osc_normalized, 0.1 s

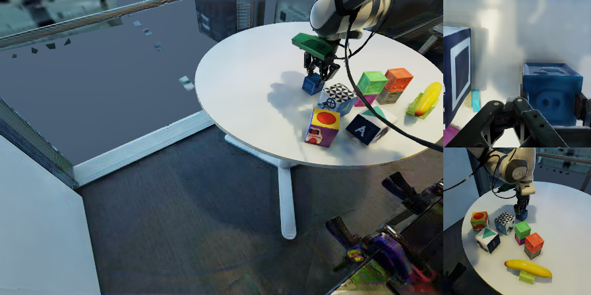R 689 -210 39, 0 1 -100, 100 -1 0, 49. Camera 250 416 526, 57 -28 -78, -50 -86 -6

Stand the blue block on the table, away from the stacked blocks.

[-0.002, -0.002, 0.000, 0.000, 0.000, 0.000, 0.80]
